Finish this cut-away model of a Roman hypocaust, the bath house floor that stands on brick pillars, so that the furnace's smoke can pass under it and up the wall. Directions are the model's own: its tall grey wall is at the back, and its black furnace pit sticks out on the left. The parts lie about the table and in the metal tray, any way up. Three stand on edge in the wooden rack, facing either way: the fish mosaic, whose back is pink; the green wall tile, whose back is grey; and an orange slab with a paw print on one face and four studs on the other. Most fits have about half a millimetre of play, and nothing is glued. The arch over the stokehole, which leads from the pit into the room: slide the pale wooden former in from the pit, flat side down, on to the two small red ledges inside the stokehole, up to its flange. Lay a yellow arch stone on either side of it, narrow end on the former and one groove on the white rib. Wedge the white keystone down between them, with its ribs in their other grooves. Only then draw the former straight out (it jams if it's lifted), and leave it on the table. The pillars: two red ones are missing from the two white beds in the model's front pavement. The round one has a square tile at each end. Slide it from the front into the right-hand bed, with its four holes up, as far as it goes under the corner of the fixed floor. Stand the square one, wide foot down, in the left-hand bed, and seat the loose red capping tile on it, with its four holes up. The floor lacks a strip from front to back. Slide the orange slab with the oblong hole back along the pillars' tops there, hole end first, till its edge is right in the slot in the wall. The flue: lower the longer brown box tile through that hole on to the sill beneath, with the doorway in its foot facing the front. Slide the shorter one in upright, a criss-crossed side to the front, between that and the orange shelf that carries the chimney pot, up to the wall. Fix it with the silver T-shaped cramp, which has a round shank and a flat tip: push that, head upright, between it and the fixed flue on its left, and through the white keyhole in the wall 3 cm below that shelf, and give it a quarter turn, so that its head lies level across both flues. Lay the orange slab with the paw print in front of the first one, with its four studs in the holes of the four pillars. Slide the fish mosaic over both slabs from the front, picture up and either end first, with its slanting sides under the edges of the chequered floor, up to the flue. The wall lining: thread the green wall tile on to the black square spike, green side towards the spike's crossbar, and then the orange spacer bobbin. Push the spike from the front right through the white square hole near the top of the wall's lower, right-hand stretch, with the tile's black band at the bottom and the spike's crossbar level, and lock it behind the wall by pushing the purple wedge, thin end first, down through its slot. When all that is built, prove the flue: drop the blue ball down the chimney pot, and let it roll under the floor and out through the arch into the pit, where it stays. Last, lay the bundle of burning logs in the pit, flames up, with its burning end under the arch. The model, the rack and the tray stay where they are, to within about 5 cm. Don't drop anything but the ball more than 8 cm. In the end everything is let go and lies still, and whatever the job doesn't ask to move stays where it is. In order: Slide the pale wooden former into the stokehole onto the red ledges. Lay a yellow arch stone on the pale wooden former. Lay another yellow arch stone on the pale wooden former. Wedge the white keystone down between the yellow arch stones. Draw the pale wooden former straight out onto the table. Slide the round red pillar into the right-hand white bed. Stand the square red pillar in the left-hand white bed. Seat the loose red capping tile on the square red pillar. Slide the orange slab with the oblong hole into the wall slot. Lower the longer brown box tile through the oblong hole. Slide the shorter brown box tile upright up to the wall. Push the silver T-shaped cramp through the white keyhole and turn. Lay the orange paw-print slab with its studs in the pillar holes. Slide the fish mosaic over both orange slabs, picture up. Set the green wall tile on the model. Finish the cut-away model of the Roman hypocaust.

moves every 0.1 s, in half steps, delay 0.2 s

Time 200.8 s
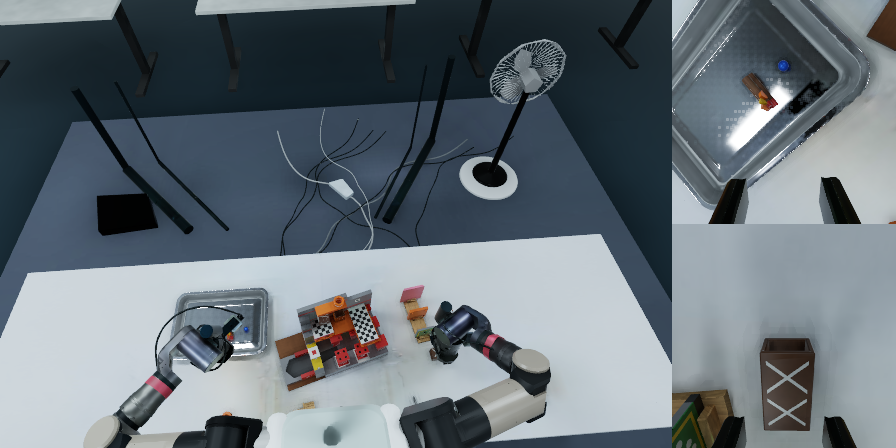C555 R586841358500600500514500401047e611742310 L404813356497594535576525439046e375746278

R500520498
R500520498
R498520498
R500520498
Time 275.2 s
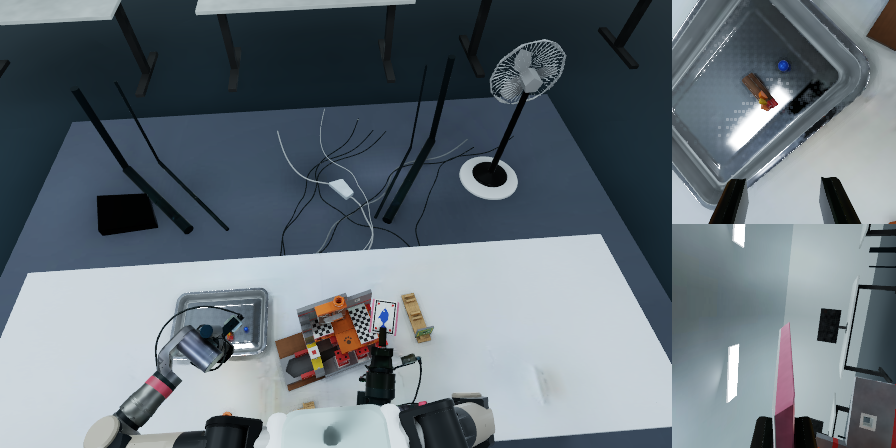C555 R533793362510469595509595530010e585783295 L404813356497594535576525439046e375746278

R489518489496492500491e503500492
R461564457486470499491e510502473
R434616411472448498491e518500449
R425646372458438497491e522498437
R436638359456442499491e520494441
R463594393468462500491e515494461
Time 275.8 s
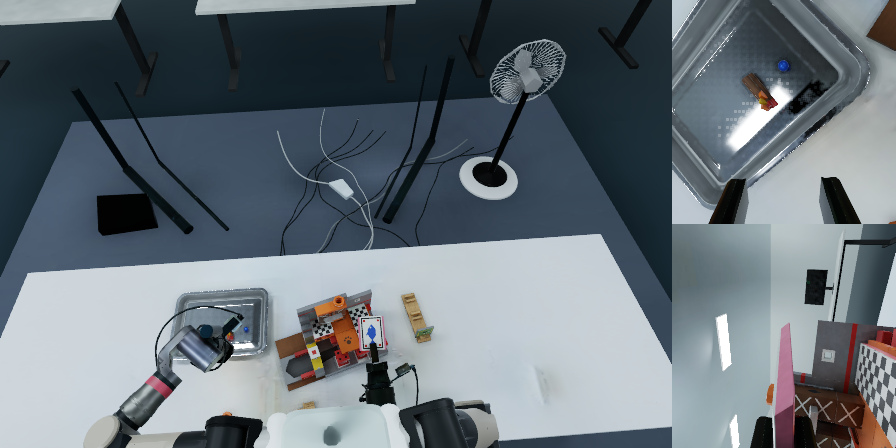C555 R521812346478486597501599514010e587783289 L404813356497594535576525439046e375746278

R487540453486486499491e507498482
R499508490
hold
hold
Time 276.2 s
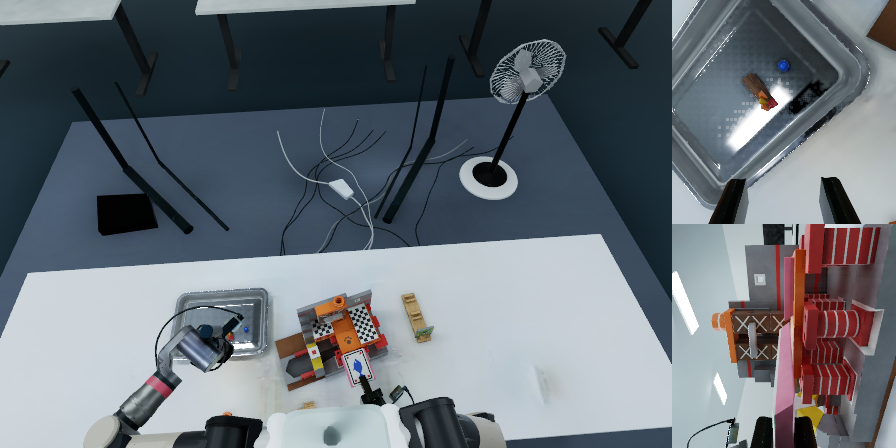C555 R517824333463500593500600500010e589783282 L404813356497594535576525439046e375746278

hold
R498502506500498500491
R495504514500496500491
R495504518
R497502516
R495500514
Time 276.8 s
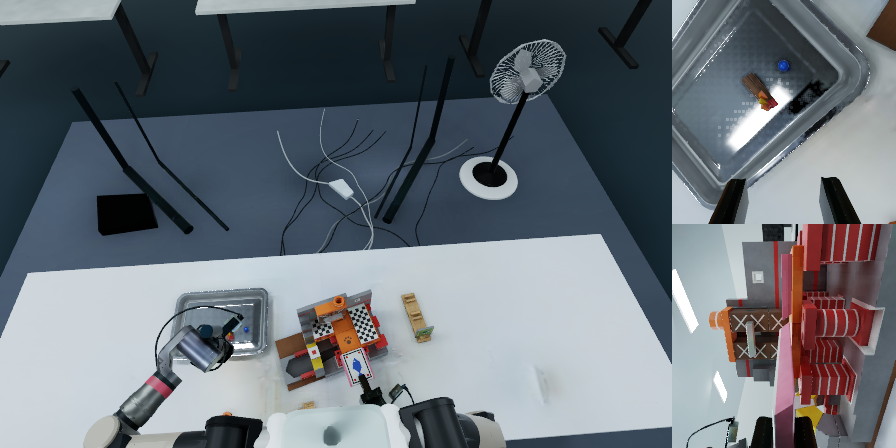C555 R516825334461500592500600500010e589783283 L404813356497594535576525439046e375746278

R493500516
R493500518
R495500520
R497500514
